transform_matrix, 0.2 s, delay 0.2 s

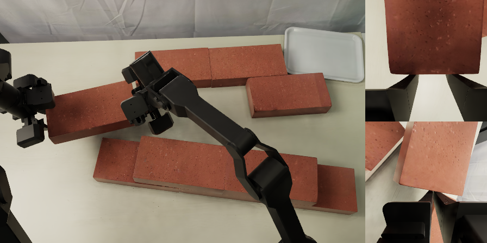R 439 70 133, 38 45 -81, 75 37 55, 2. L 395 319 136, 4 -25 -97, -98 -18 1, 44. Camera -13 -17 975, 41 -3 -91, -7 -100 0
right matrix: -0.543 0.749 0.379 0.439 0.817 0.367 0.445 0.070 0.194 0.552 -0.811 0.133; gripper: 0.002
left matrix: 0.180 -0.983 0.037 0.395 -0.950 -0.183 -0.252 0.319 0.254 0.010 -0.967 0.136; gripper: 0.044

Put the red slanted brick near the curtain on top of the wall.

right matrix: -0.496 0.774 0.394 0.401 0.845 0.327 0.422 0.052 0.198 0.543 -0.816 0.161
left matrix: 0.117 -0.993 0.023 0.375 -0.956 -0.119 -0.270 0.294 0.271 0.009 -0.963 0.164; gripper: 0.045
